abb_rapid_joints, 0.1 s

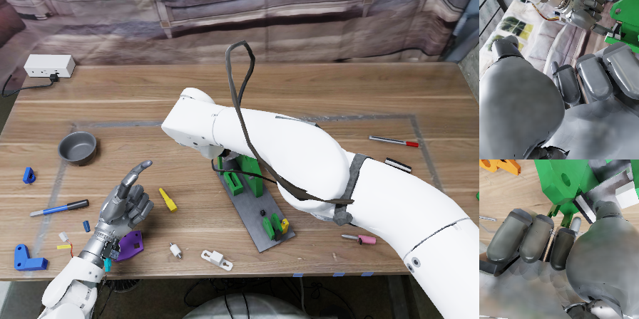R joints 31 22 -128 -36 102 -70 -36, 621 10 105, 1 0 -100, -59 81 0, 26, tips -42 -143 235, -40 -179 235, -14 -141 137, 7 -140 130, 21 -146 122. L joints 79 16 -9 -100 -56 8 -29, 473 223 199, 25 -75 61, 79 -21 -57, 60, tips -67 136 221, -67 208 221, -25 149 131, -6 151 126, 10 156 118. Camera 37 28 877, 57 -1 -82, -3 -100 0
T_ROB_R: MoveAbsJ [31.3,21.7,-128.1,-35.8,101.8,-70.2,-36.0], vmax, fine, tool0;
T_ROB_R: g_MoveTo 25.8;
T_ROB_R: Set_thumb [-41.8,-143.2,235.4];
T_ROB_R: Set_index [-39.8,-179.4,235.0];
T_ROB_R: Set_middle [-13.6,-141.1,136.7];
T_ROB_R: Set_ring [7.0,-139.8,130.2];
T_ROB_R: Set_little [20.8,-146.3,122.1];
T_ROB_L: MoveAbsJ [79.1,16.2,-8.8,-99.7,-56.1,7.8,-29.4], vmax, fine, tool0;
T_ROB_L: g_MoveTo 60.2;
T_ROB_L: Set_thumb [-66.9,136.2,221.3];
T_ROB_L: Set_index [-67.2,207.9,221.2];
T_ROB_L: Set_middle [-24.9,149.4,130.6];
T_ROB_L: Set_ring [-5.8,150.9,125.7];
T_ROB_L: Set_little [10.2,155.9,118.1];

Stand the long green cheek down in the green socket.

T_ROB_R: MoveAbsJ [36.0,18.2,-124.9,-42.2,106.3,-71.7,-41.0], vmax, fine, tool0;
T_ROB_R: g_MoveTo 30.9;
T_ROB_R: Set_thumb [-41.5,-143.8,235.2];
T_ROB_R: Set_index [-39.6,-178.9,234.9];
T_ROB_L: g_MoveTo 62.7;
T_ROB_L: Set_thumb [-66.9,136.3,221.3];
T_ROB_L: Set_index [-67.1,207.6,221.2];
